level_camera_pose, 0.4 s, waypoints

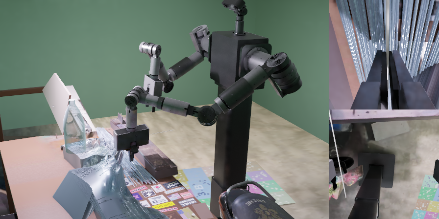R -75 689 1924, -12 99 -6, -39 1 92, 80. L -152 818 1591, -5 99 16, -90 3 -43, 2. Camera 857, 0 34 94, 100 0 0
R481672731488599494461501592080 L462705648495599516410503457002

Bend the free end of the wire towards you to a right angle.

R481672731488599494461501592079 L462705648495599516410503456036
